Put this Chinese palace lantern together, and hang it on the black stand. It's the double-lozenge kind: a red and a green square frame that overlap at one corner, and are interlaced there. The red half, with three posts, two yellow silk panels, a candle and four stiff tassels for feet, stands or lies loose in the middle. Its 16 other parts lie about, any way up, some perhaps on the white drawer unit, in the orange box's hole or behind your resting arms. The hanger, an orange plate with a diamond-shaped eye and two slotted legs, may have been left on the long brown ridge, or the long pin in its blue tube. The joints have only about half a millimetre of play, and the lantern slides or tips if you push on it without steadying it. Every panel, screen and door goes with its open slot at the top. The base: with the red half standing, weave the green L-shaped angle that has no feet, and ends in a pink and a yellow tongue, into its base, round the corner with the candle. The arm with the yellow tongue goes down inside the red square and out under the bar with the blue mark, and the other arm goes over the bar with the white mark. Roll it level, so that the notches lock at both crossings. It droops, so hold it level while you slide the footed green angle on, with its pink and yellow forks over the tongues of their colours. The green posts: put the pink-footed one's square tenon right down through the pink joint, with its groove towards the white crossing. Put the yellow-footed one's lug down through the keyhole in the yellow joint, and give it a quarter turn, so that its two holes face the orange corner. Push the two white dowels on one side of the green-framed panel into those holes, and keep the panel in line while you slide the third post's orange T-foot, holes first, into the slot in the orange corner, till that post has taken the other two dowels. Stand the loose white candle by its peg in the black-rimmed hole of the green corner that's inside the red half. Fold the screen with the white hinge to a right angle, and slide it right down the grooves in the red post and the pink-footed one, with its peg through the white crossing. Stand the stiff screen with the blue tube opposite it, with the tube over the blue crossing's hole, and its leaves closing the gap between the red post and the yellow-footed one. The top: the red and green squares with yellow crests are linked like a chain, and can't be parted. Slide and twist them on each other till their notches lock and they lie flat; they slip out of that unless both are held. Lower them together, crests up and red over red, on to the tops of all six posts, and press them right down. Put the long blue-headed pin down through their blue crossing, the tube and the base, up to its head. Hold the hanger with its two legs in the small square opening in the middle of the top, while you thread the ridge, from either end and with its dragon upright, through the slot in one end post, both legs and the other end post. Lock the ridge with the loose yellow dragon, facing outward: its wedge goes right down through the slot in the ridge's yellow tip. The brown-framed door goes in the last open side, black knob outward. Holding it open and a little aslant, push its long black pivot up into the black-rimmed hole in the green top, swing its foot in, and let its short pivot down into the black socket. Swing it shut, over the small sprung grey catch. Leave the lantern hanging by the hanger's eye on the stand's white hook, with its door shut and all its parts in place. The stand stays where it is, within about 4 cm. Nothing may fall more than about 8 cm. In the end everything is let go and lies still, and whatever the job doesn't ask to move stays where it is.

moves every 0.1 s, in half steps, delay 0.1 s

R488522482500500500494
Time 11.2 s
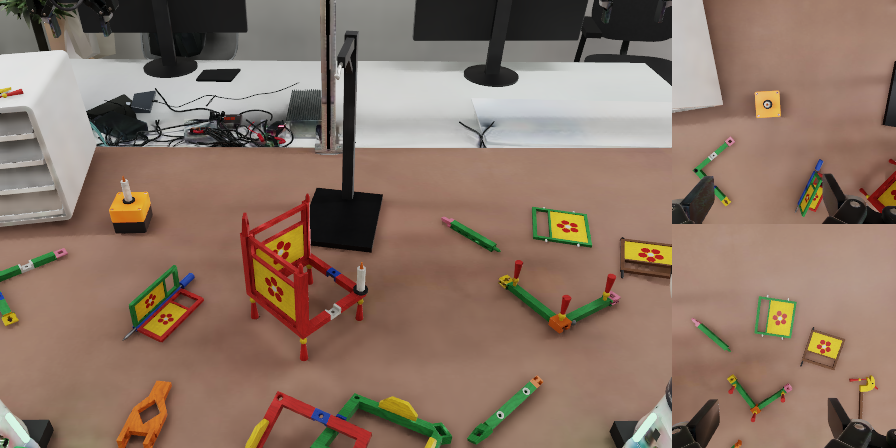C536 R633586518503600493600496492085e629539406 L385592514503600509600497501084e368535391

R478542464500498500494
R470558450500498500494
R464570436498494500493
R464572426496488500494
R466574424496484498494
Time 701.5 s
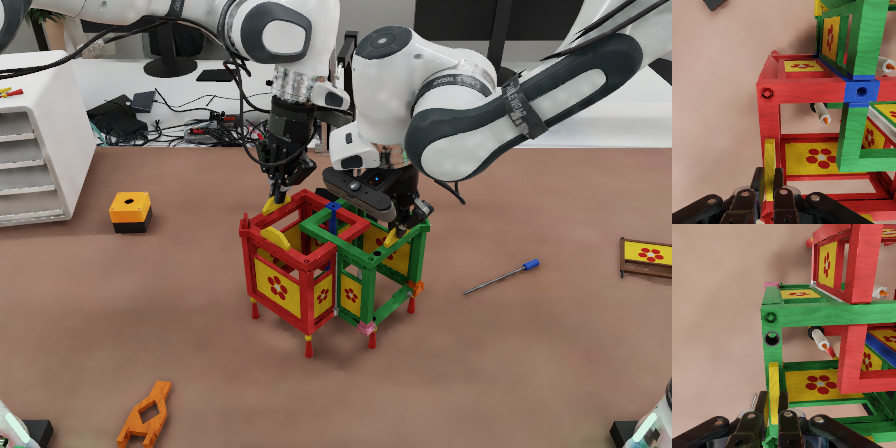C536 R525647443513596523426494567008e616534382 L473647466480596479575501433008e393550415

R498512500 L498512500
R498512500 L498510500
R498510500 L498510502
R498510500 L498510500
R498508500 L500508500
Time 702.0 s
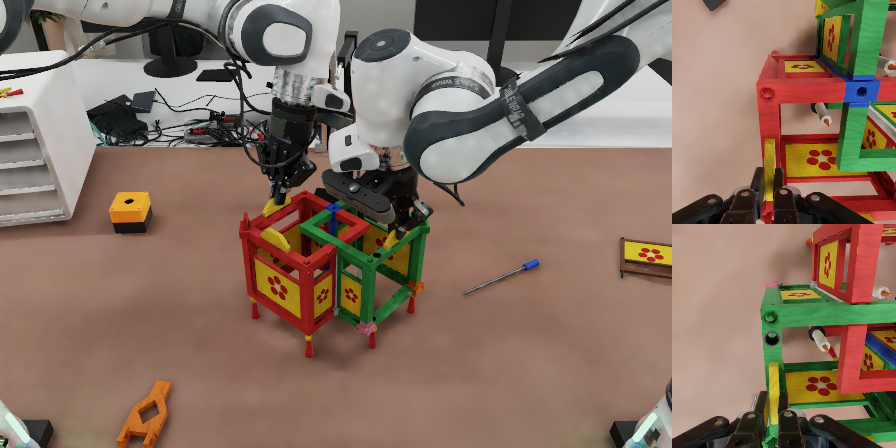C536 R525648443514596523426495567008e616534383 L473648466480596479575501433008e393550415

R498508500 L500508500
R498508500 L500508500
R498508500 L500506500
R498508500 L500506500
R498508500 L500506500
R498508500 L500506500
R498508500 L500506500
R498508500 L500506500
R498508500 L500506500
R498504500 L500504500
R498502500 L500502500
R498502500500500504514 L500502500502500498514
R498502500500500504514 L500502500502500498514
R498502500500500504514 L500502500502500498514
R508504498500500500506 L496500498
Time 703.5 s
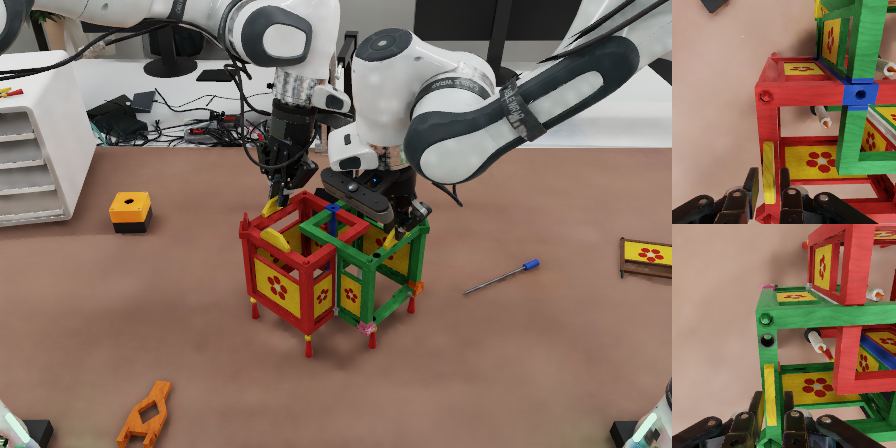C536 R523648443511597523426492567019e616534383 L474648466481596480574501433020e393550415

R514504494 L492494500
R514504494 L492492500
R510500494 L492492500
R508498496 L492492500
R506496498 L494492500
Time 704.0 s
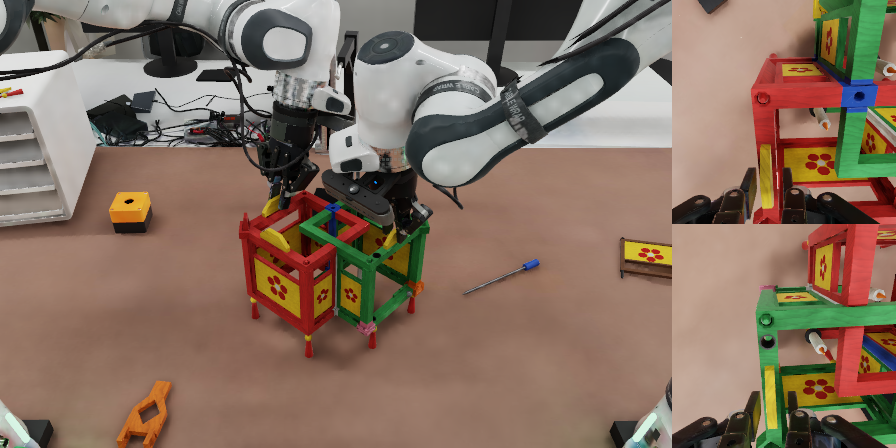C536 R524649443511597523426493567022e616534383 L474649466481596480574501433021e393550415

R506496498 L494492500
R504494498 L494494498
R504494496 L494498496
R504494496 L496500496
R504494498 L496502496
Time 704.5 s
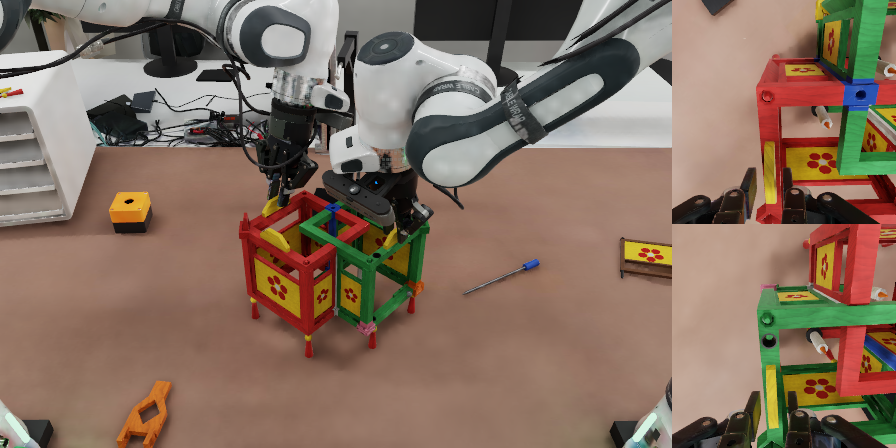C536 R524649443512597523426493567022e616534383 L473648466481596481575502433021e393549415

R502496498
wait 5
L502498498
L502498498
L504498498
L504498498
R496476494 L508474504
R492452488 L512450508
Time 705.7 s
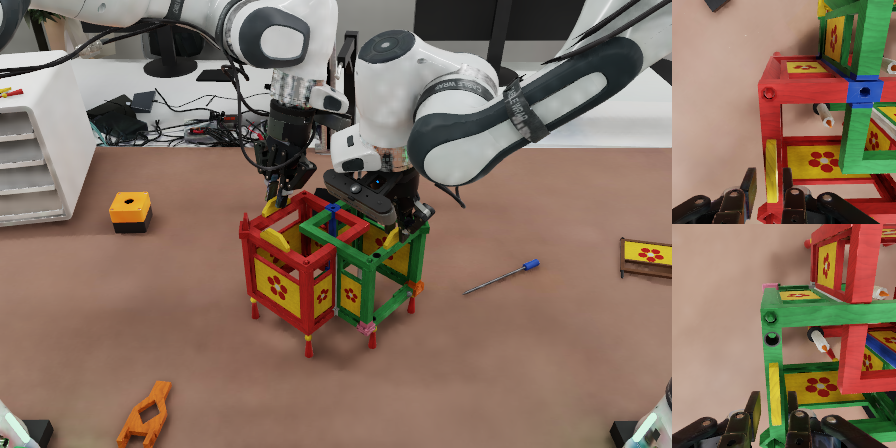C536 R525648443512596523426493567022e617534382 L473648466480596481575502433021e393549414

R490428484 L518428514
R486414482 L524414518
R506408494484504498500 L518416520492514494500
R528412508468508494500 L510422522486528492500
R550442526460510496500 L500438522482534490508
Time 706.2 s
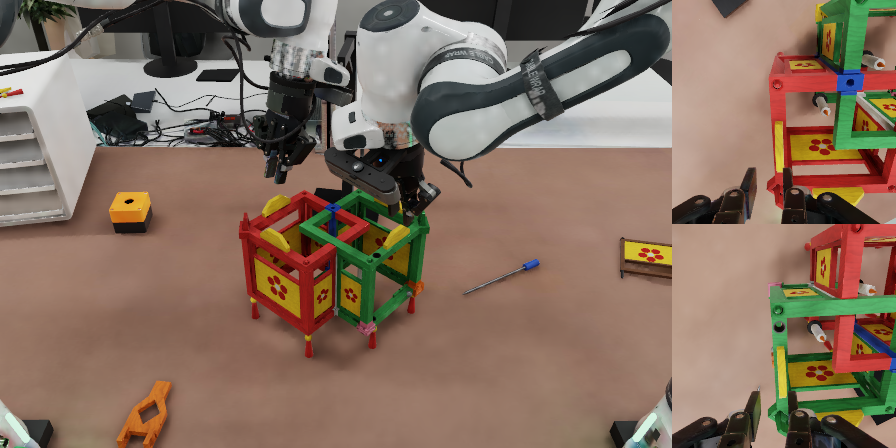C536 R527636440514597522427495568022e622533381 L472636468479596481572502431021e393549414

R560468544462508500500 L494450522480534490508
R566492550466506502500 L492462522480530490507
R546504532474504504500 L500480516484520492500
R544510528478502506505 L498484516482520490500
R546516526480502508505 L496484516482522490500
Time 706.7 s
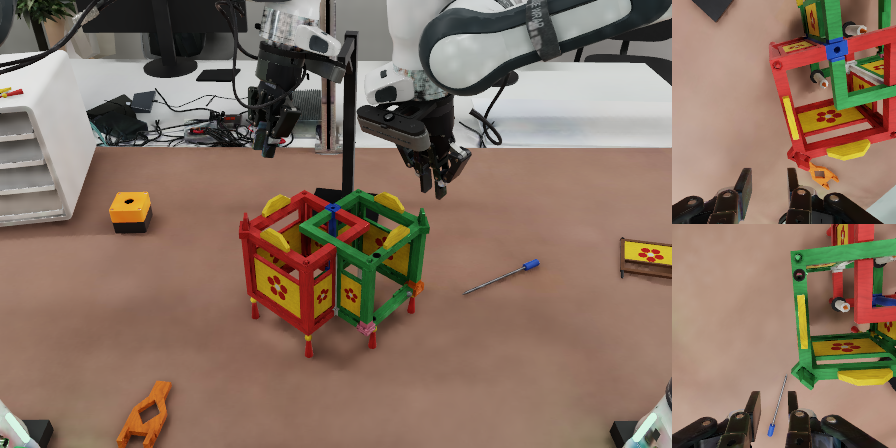C536 R540631448517599504431509572022e625533382 L468625471478595478557494418029e392549414

R560520530478504508505 L488480518480526488500
R548518522480502508500 L496486518484518490500
R550520524482502510500 L492486518484518490508
R552522524482502512500 L490488516482522488508
R560526530482504514500 L484486516480526488507
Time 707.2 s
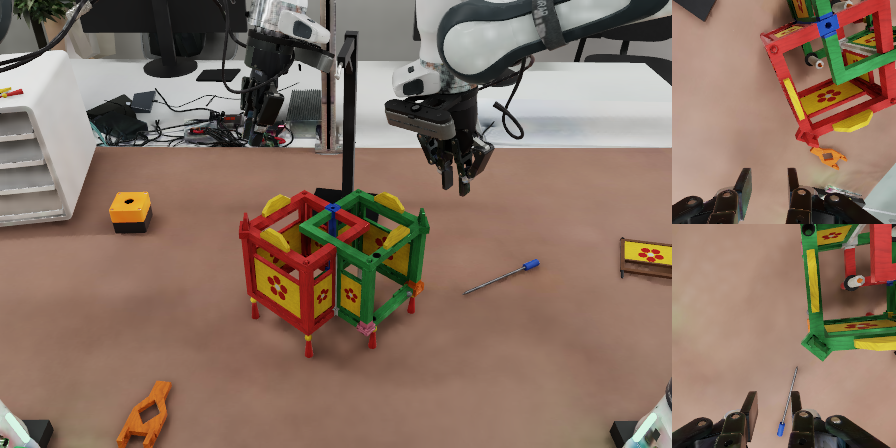C536 R551634455516599495433514573027e627533383 L462621473478594474544486412033e390549416

R544522524484502512500 L492492514484518490500
R544524528486504514500 L488492514484518488500
R544528532488504516500 L486494512482520488500
R552534538486504518500 L478494512480526486500
R538528530490502516500 L486496512484518488500
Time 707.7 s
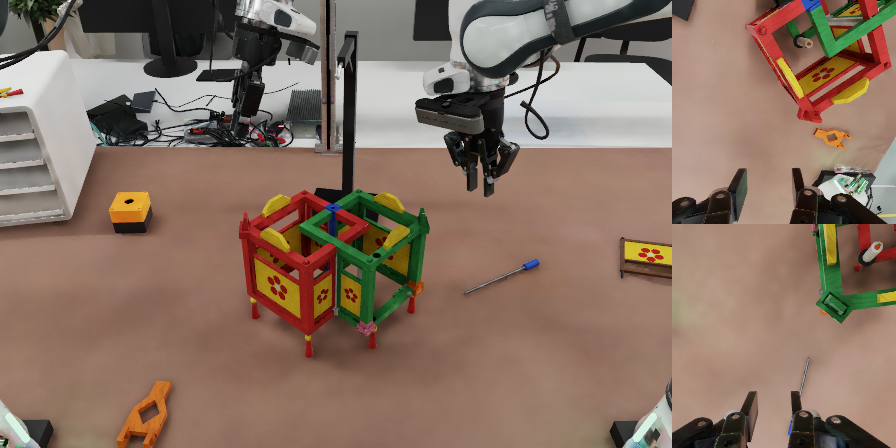C536 R563639461513598487435518574027e630533384 L456619475477592469530477408037e388549417

R540530534490504516506 L484496510484518488508
R540532538490504516506 L480498508484520488508
R548538544490504518505 L474496506482524486508
R536534540492504514500 L482498504486518488500
R538540544492504514500 L478502502486518488500
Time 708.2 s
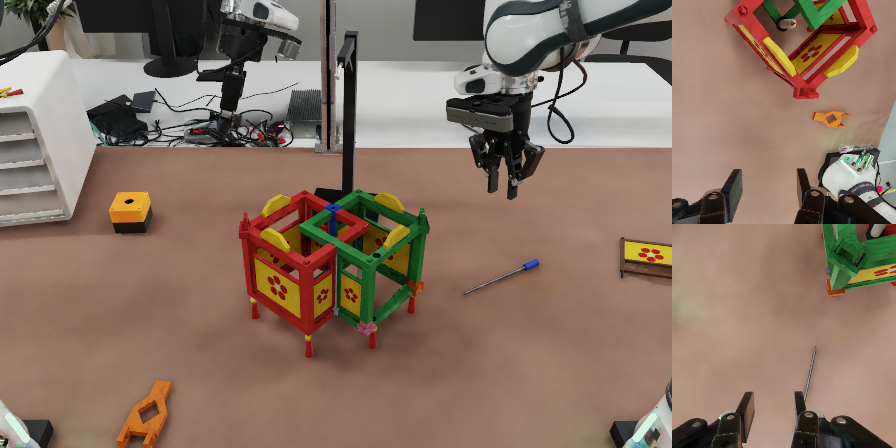C536 R574644466507598481436519575033e631533386 L450617476478591464515467407045e386549418

R540544548492506514500 L474504498486520486500
R548552556492506514500 L466506496484524486500
R536544550494504512500 L472506494488518488500
R540546552494504512500 L470510490488518490508
R542548554494506514500 L468514486488520488508
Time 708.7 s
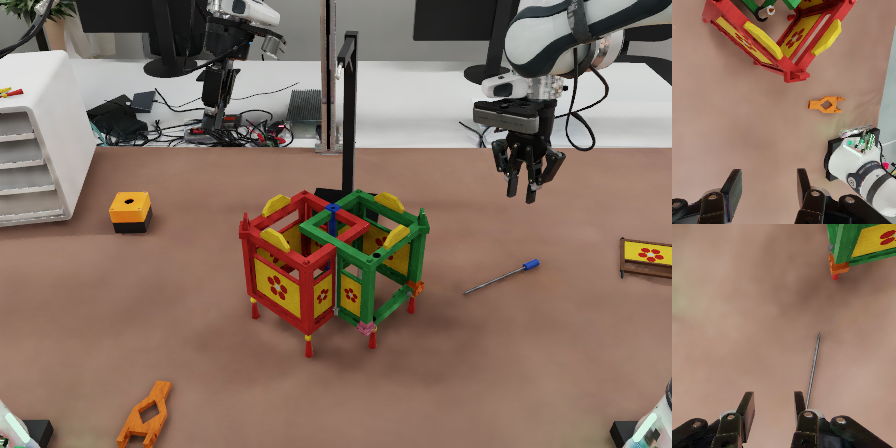C536 R584650472500597476437519576033e630534389 L445618477479589460500459409046e383548418

R550552562494506516500 L462516482486524486507
R540542556498506512500 L470514486488518490500
R544546562498506512504 L468518484488518488500
R544546564498506512500 L468522482488520486500
R552552572498508514500 L466526478486524484500
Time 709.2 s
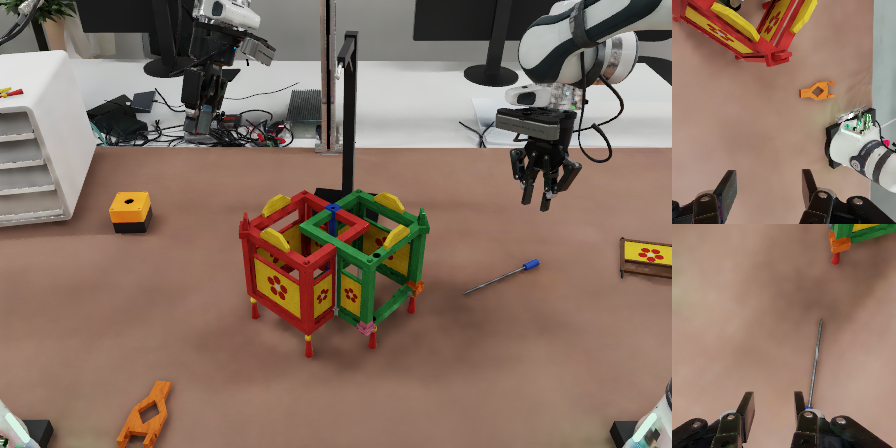C536 R594658476492596472439518577035e626535393 L438619475479587456486452413054e381547417

R544542566500506510500 L474522484492518488500
R548548570500506510500 L476526482492518486508
R546554570500508512500 L476532480492518484508
R552562576502508514500 L472536476490522482507
R546552568502506510500e458534572 L478530482494516484500
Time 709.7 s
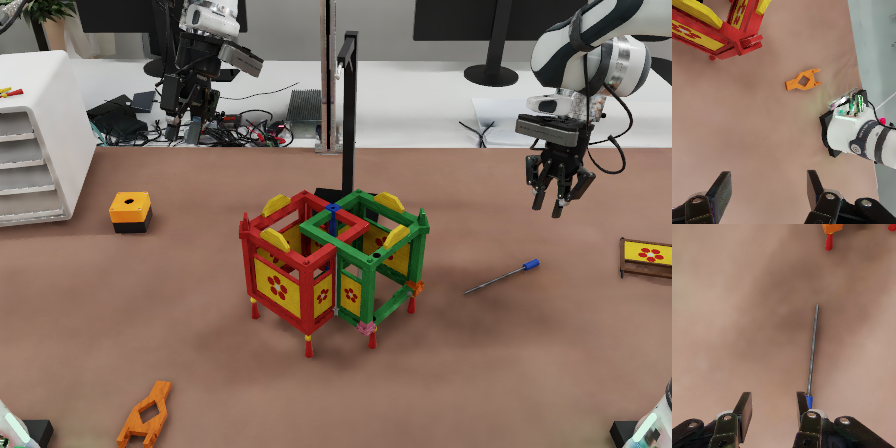C536 R602665482483594470442515580037e621537401 L432623472478584451470447421061e378545414

R548558568504508512500e462540578 L478534478492516484500
R544564568504510516500 L480538474492518482500
R546572570504512520500 L478544470490522480500
R540560562504508514500 L484536476494516484500
R528574556506512516500 L482540470492518482508
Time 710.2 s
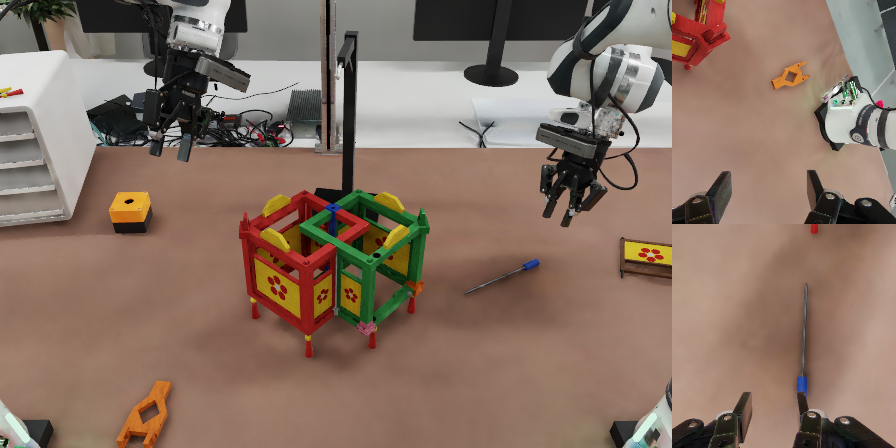C536 R611675488472591471446510583037e616542411 L427628467479582447456444430061e376543411

R512584550508516522500 L480546464492520480508
R506586546510518524500 L482548464492522480507
R512566542508512516500e506538560 L478558454490524478500
R514544536506506508500e510528542 L478566446488526474500
R506522538506502504500 L484558454490522478500
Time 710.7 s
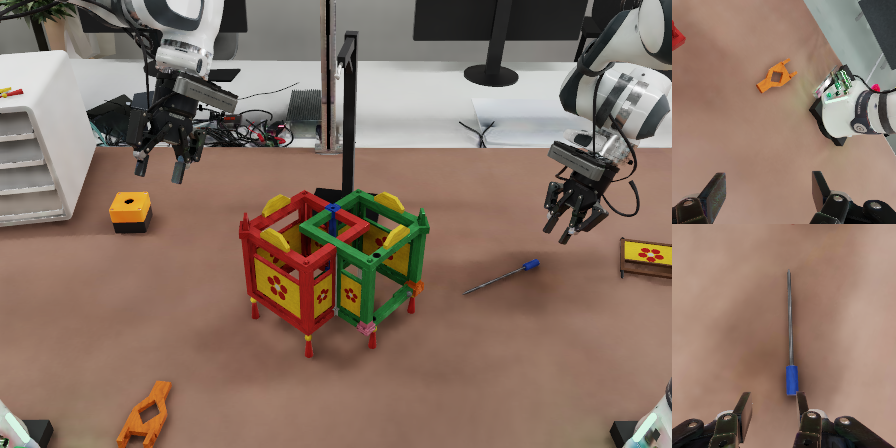C536 R613687490460588474453504588037e615548420 L422636461480580443441444442069e375541408

R502508538508502502500 L486562450490522478508
R502506536508500502500 L490564446490522476508
R504506532508502502500 L494560448492520476507
R504508528506502502500 L496564442492520476500
R506510518 L496566440492522474500
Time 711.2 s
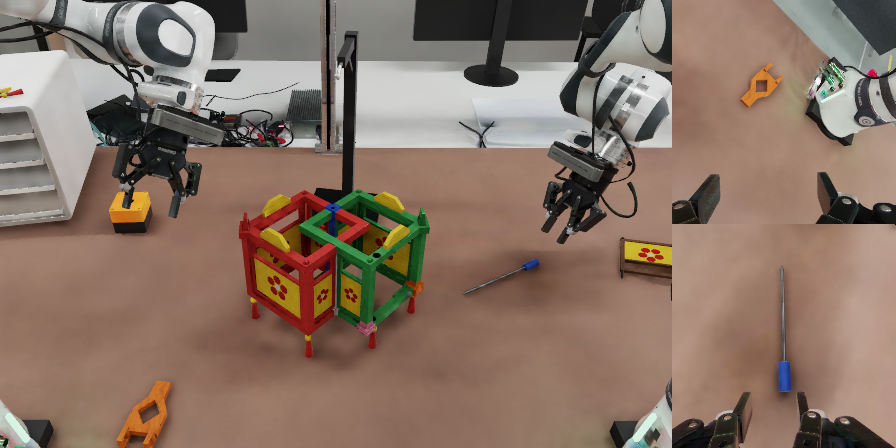C536 R613687493458588476453502588037e616549422 L419648451481576438426447458077e374540405

R506510510e512506510 L498564442492522474500
R502510504e514502506 L502566438492520474500
R500504500 L504568436492520474500
L508568436492520474500
R504494496 L510568434494520474500
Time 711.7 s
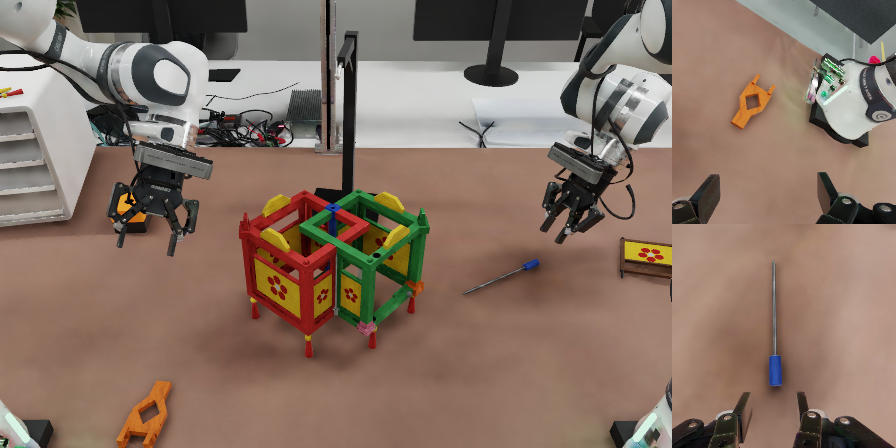C536 R613689495457588478454500589037e618550424 L418660439483573434414456473077e374539404

R502494496 L514568434494520472500
R502494496 L516570434492520472500
R500496494 L518570432492520472500
R500496496 L522572432490520472500
R500494496e516492494 L528574430490520472500
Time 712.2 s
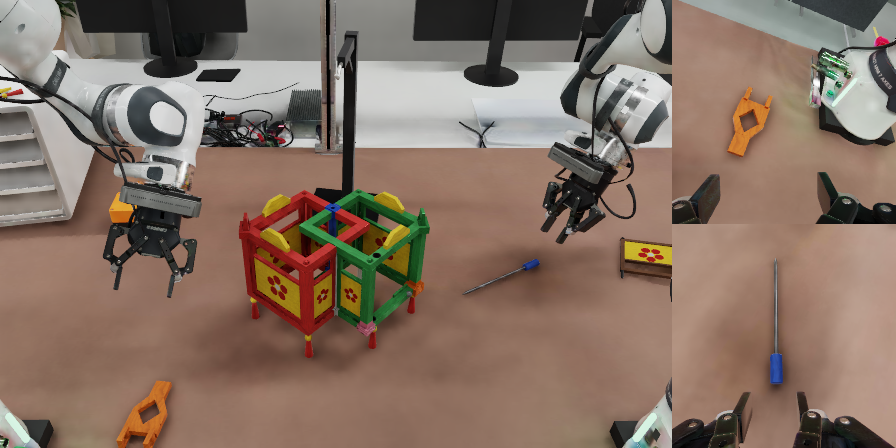C536 R614689495458588477453500588037e618550424 L419671426485571432406468488077e375539404

R500494496e518492494 L534574428488520470500
R498494498 L538572430488518470500
R500492498 L538566436488516472500
R500494498 L536554448490512476500
R498498496 L534546456492512478500
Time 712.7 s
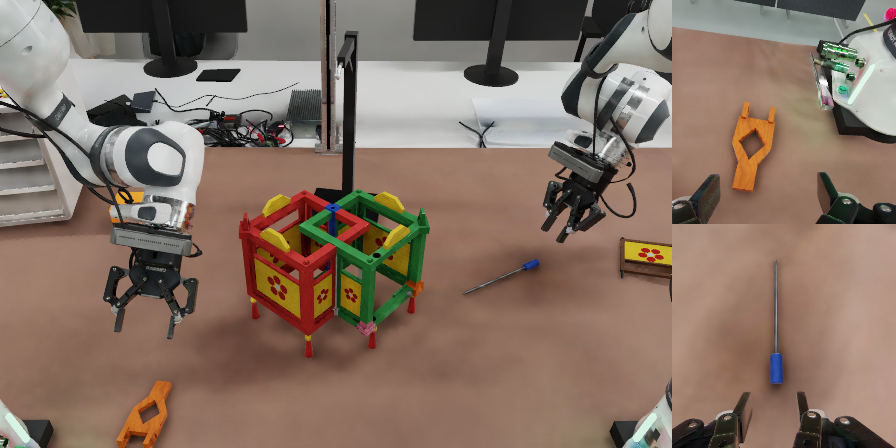C536 R614689495458588477454501589037e620550424 L421683413486569429402482502077e374542409

R498502494 L532538464494510480500
R498504492 L530532468496510482500
R500504492 L528528472496508484500
R502502494e514496498 L528526474496506484500e488520536
Re516496498 L526524478498506486500e484520538
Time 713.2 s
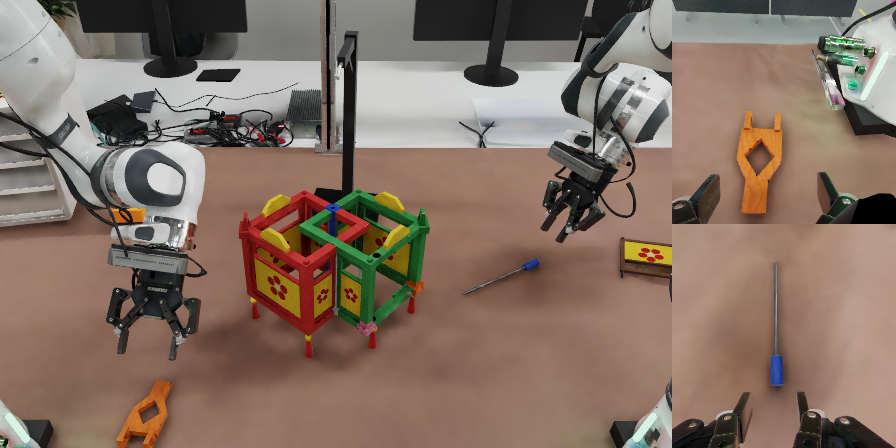C536 R614689495458588477454501589037e620549423 L422688408488567427401491508077e374544414

L524524480498504486500
L520524484498506488500
L514524486498506488500
L512522492500506490500
R498502500 L512518496500506492500e482520532
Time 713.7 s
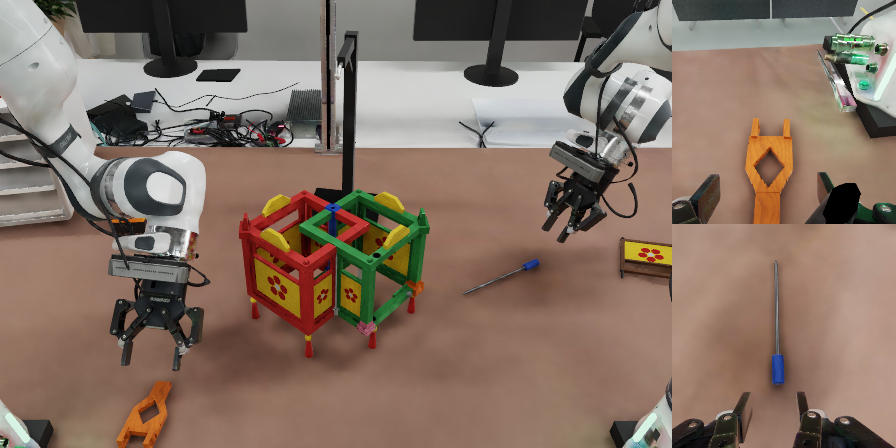C536 R614688495458588478454501589037e622549423 L425690404490566425401496510077e372546417

R498504500 L510516500502504494500e482518528
L508514502502504494500
L508514504
L508514504
L508512500
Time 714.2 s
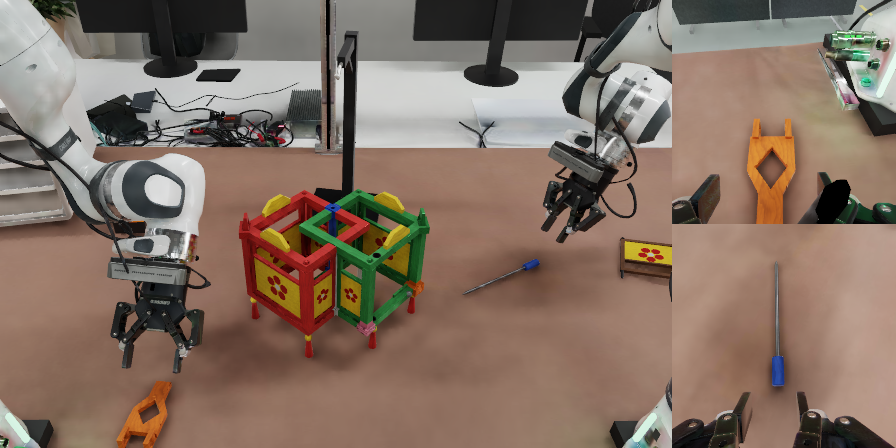C536 R614689495458588477454501589037e622549423 L425691404491566425401499511077e371547419

L508508500
L504504500
hold
hold
L500498504
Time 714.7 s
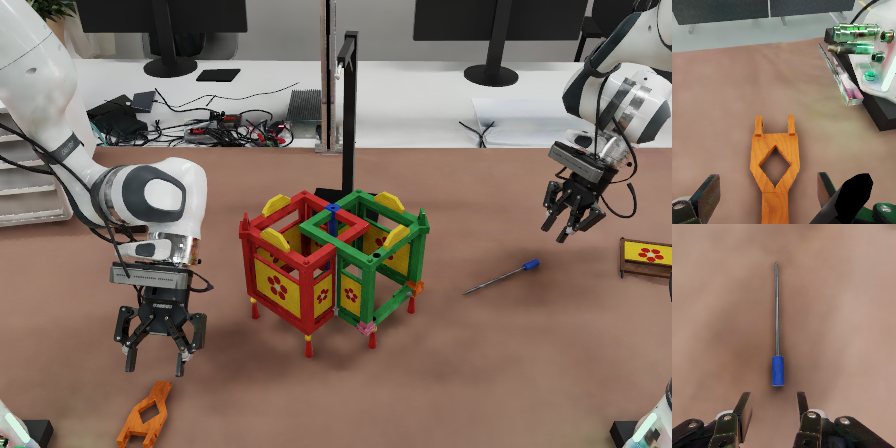C536 R614689495458588477454501589037e622549423 L426693403491566426401500512077e370548421

L500498504
L500498504
L500498504
L500498504
L500498504
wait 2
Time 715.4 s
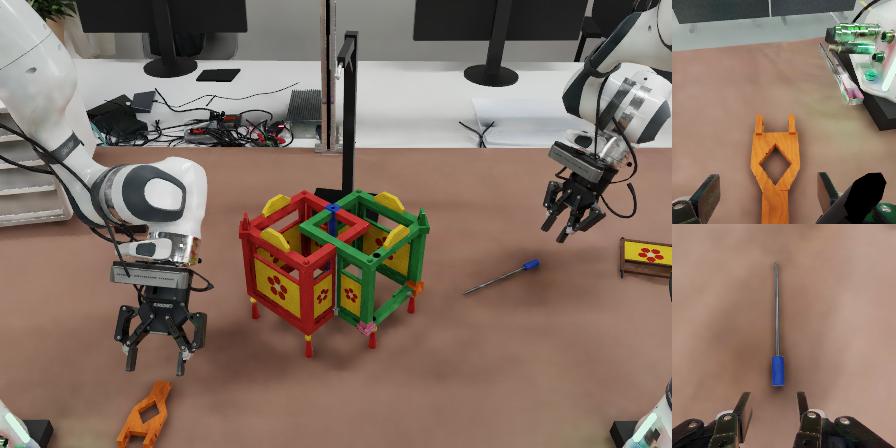C536 R614689495458588477454501589037e622549423 L426693403491566426401500512077e370548421

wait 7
R492516498 L496510484
R484534494 L492524470
R476552490 L490536456
R470558488 L490546448
R472548488 L494544454e490530540
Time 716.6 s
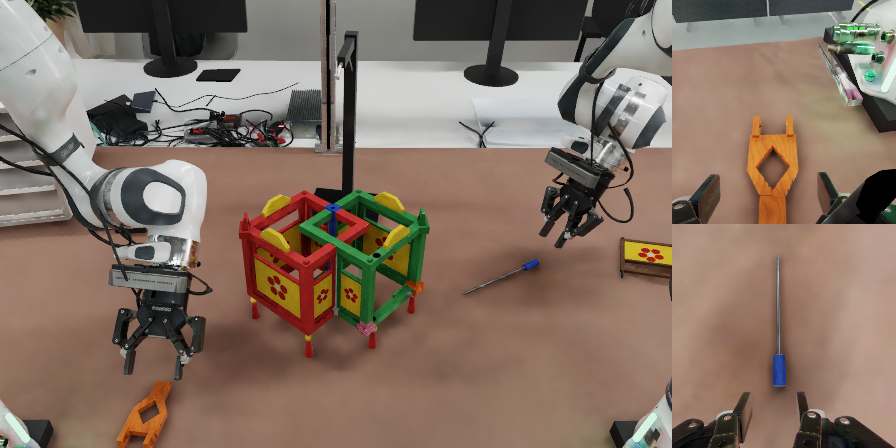C536 R613693494460588477453502588037e621550425 L425694401490567426401499513077e370549422

R474540490 L496542456e486534544
R476530492504500504500e506508510 L502538462
R478524494506500506500e510504508 L504534462
R480520494504500506500 L504530466
R486516492504502506500 L500526470
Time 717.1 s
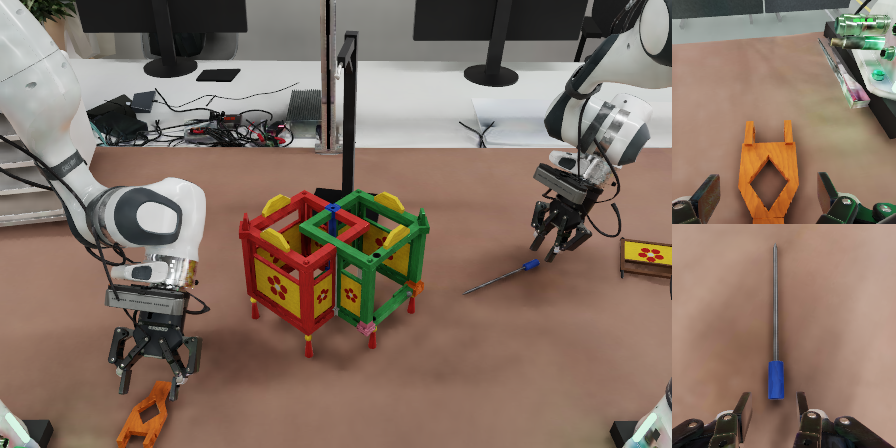C536 R609701492461589476453503588037e620553428 L424699396489567427401498514077e370552425

R486516494504500506500 L500526474
R484516494504500506500 L498526474e490526530
R482518492504500506500 L498528472e492528530
R484514494504500506500e514502504 L500526472
R488510494504500504500e514500502 L502520476
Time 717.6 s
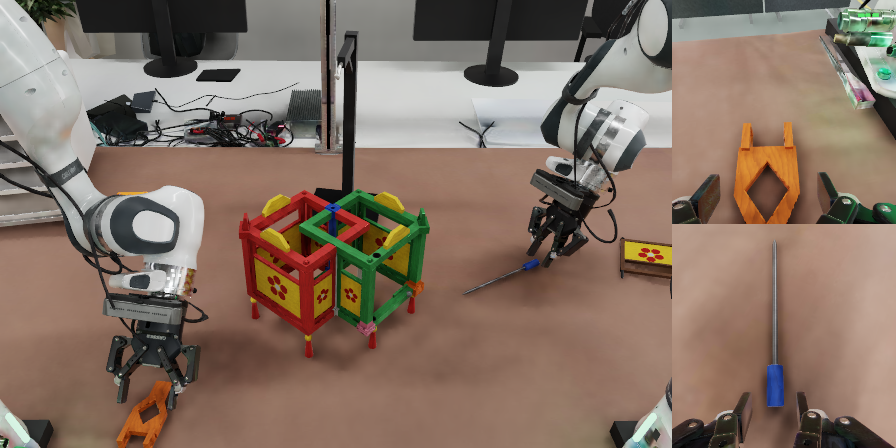C536 R608703492460589476453503588037e620554429 L423701394488567427401498514077e369554428

R492504496 L502516480
R498500494 L502514484
R498498492 L502514486
R496498492 L502514486
R496498492 L502512486
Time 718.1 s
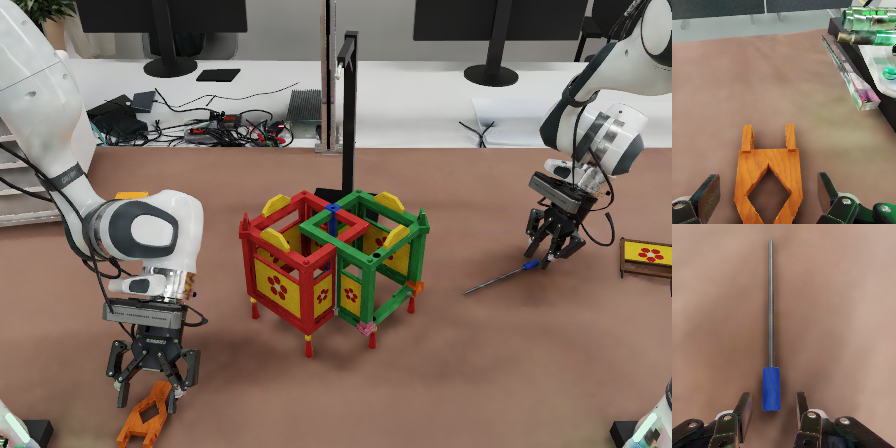C536 R607705492459589477454502589037e622555430 L424702392489567426401499513077e369555429

R498496494 L500508488
R498494496 L500504494
R498494498
R498492500
R496492500 L500498504
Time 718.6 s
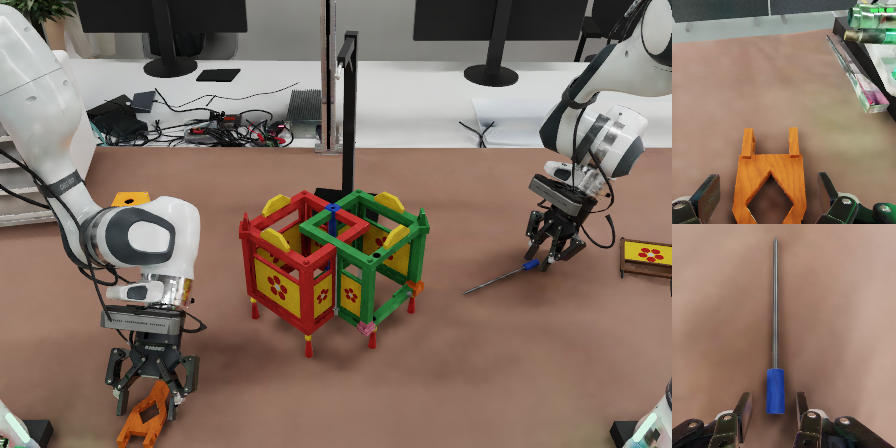C536 R607705491460589477453501588037e622555430 L424704390491566425401500512077e368556431

R496492502 L500498504
R496494500 L500498504
L500498504
L500498504
L500498504
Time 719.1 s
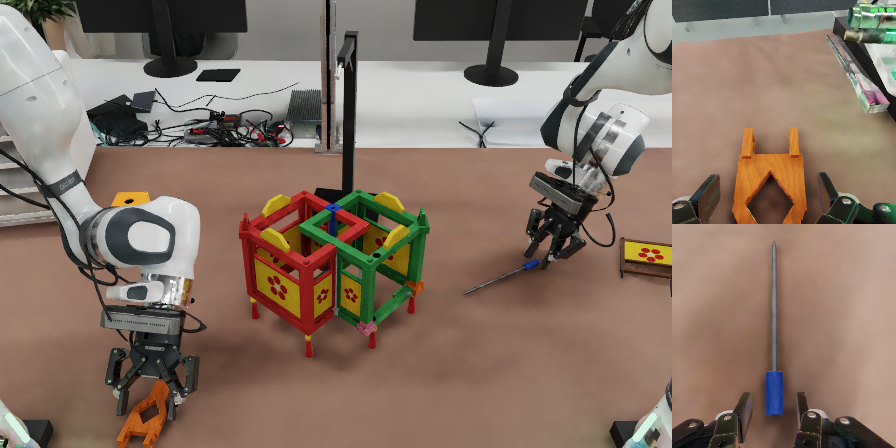C536 R607704491459588478453500588037e622554429 L424704390491566425401500512077e368557431

L500498504
L500498504
L500498504
L500498504
L500498504
L500498504
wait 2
R500502502500500500463 L498498500500502502460
R500502502500500500463 L498498500500502502460
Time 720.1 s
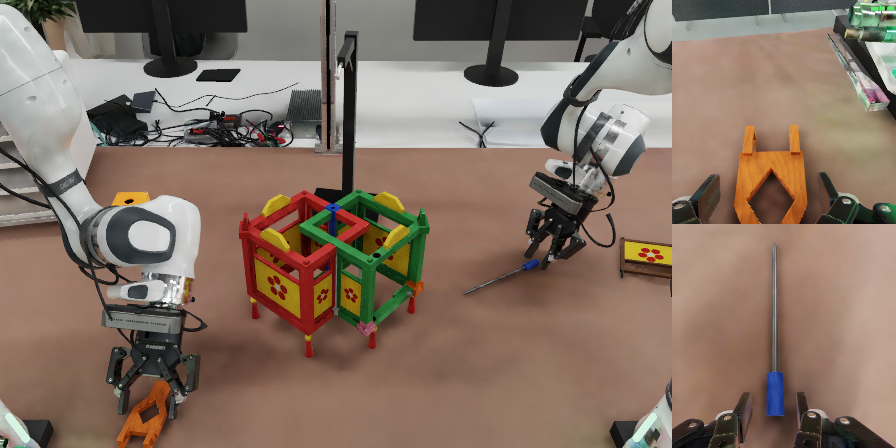C536 R607704491459588478453500588037e622554429 L424704391491566426401500512076e368556431

R500502502500500500464 L498498498500502502460
R500502502500500500479 L498498498500502502460
R500502502500500500486 L498498496500502502460
R500502502500500500486 L498498496500502502460
R500502502500500500486 L498498498500502502460
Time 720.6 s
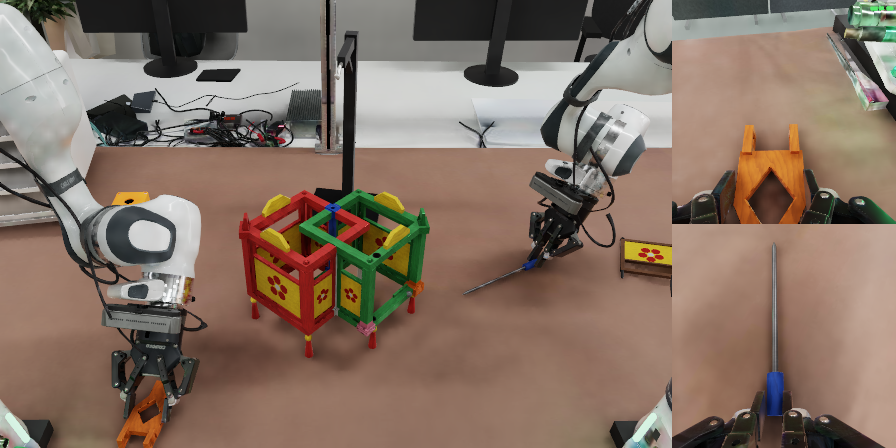C536 R607704491459588478453500588014e622554429 L424704391491567426401499512056e368556431

hold
hold
hold
hold
R500482502 L500480500
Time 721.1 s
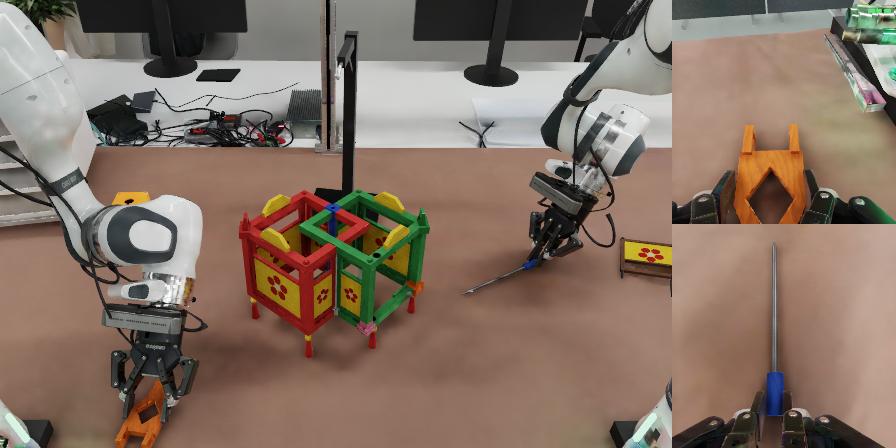C536 R607704491459588478453500588014e622554429 L424703391489567426401499513056e369555430

R502462502 L500460500
R502442502 L502442500
R502424500 L502430502
R502434494 L500446500498494498490e476460450
R506450488 L496468498498494498490e480474466
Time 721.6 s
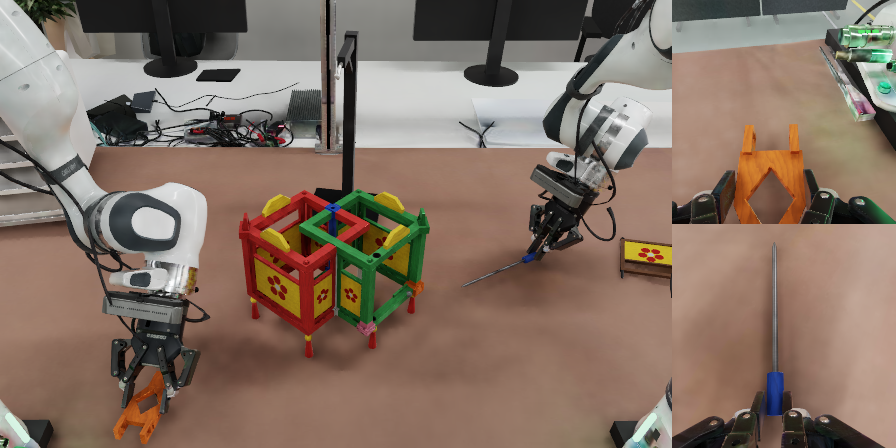C536 R606699493457588480453498588014e622552427 L424696392487567427401497516056e368552426

R506472482494500496490 L496486492496492496490
R508486476492500496490 L500494486494490494490
R508490476492500494490 L504496484494490494490
R510490478492500494490 L508496486494492494490
R506490484494500496490 L508496490496494494490
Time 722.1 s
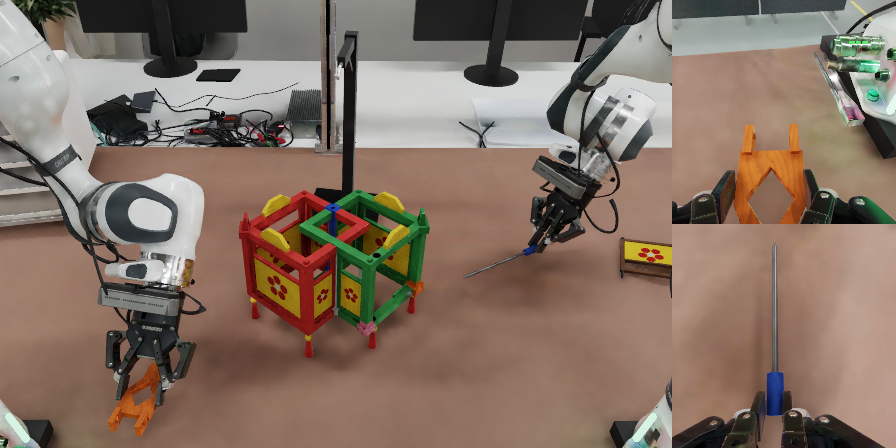C536 R606696493457588479454498589014e623550425 L423694392486567427401496515056e366549422

R502488488 L508500494498496494490
R500490494 L508502498500498494490
R500494496 L504502500
hold
hold
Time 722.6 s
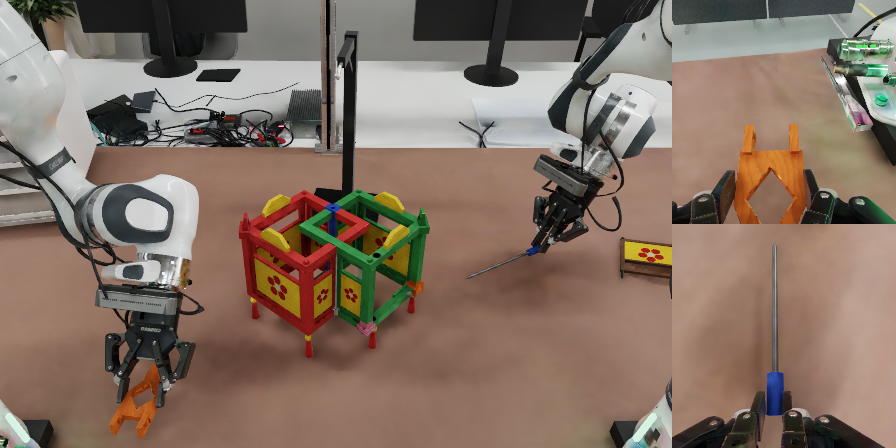C536 R607694491458588477454501589014e623549423 L424693391490566426401499512056e365548422

hold
R500504502
R500504504
R500504504
R500504504
R500504504
R500504504
R500504504
R498490502494510494490 L500470502508504510490
R496476502486518488490 L500442504518508520490
R494472502484520488490 L496434506520510524490
R486458504484522488490 L486424516528514530490
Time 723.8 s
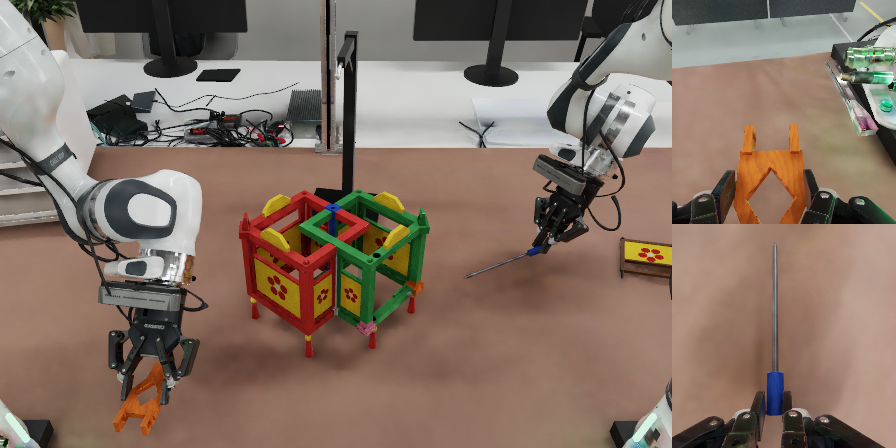C536 R607694490460589476458506591014e623549423 L426689390489567427401498513056e366546417

R482448504482524488490 L482418524534514534490
R484448502482522488490 L482420528532512532490
R476436500480526484490 L492400534538512534490e436484460
R468430498478530482490 L506376542540512530490
R458420494474534480490 L526354554546510524490
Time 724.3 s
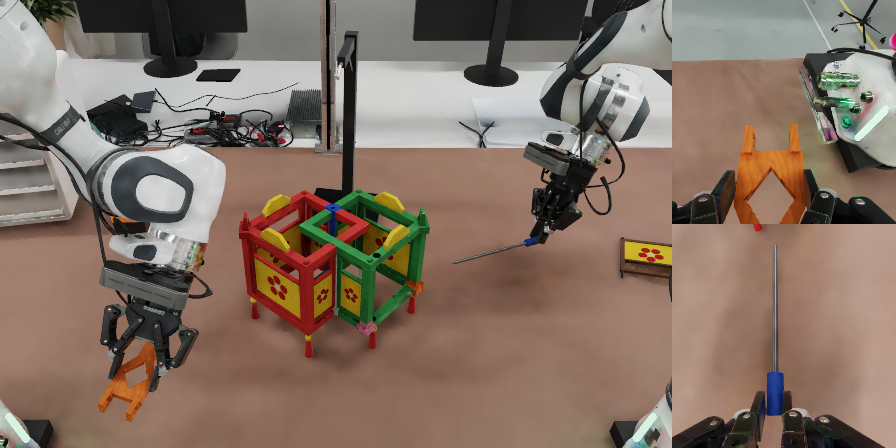C536 R604686490465589471474521594014e621547420 L423677389468575442405476521056e370536397

R450414494474536480490 L546338560548508516490
R464434498482526486490 L540374552536504506490
R460432496482526486490 L540376558538504504490
R456428494478528484490 L536376566544506506490
R442418490474532480490 L542366576554508506490e466508514
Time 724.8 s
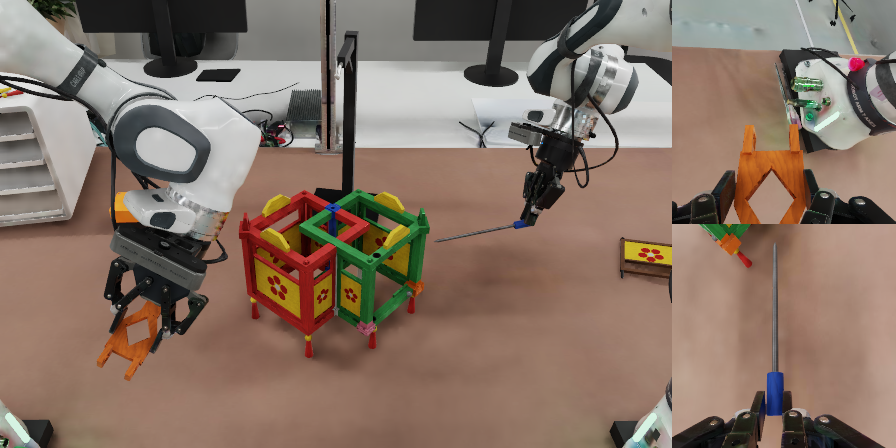C536 R596674488468588464496537593014e619544414 L427657393454581462411459521056e360536396

R430408492474534478490 L552356580560510504490e478506510
R422402492474534478490 L558356584562508500490
R420400490472534478490 L562360584562508496490
R416398490472536478490 L564368588562506490490
R414400490472536478490 L566374592562506488490
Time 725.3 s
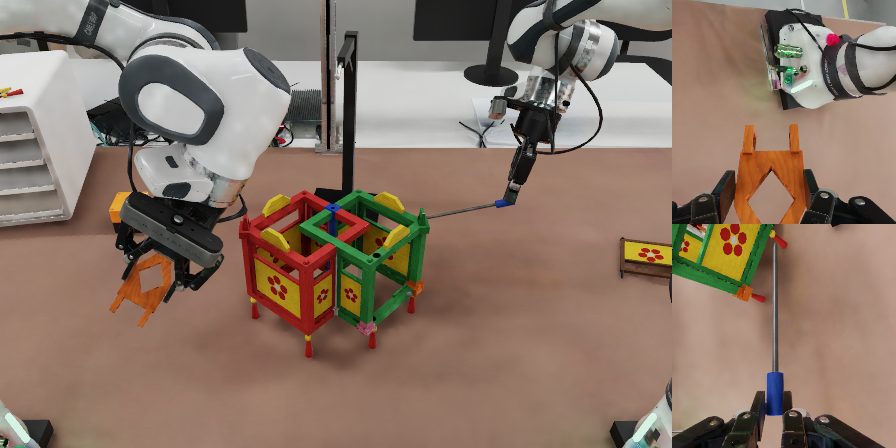C536 R582658484471585455523552583014e617542411 L434638401448585493415450515055e360536394

R416408492476532480490 L564390590558502484490
R418416492478530484490 L560402588554500484490
R426428494480526488490 L554414582550498484490
R424430494480526490490 L554422582548498482490
R420430494480526490490 L556426582548498480490
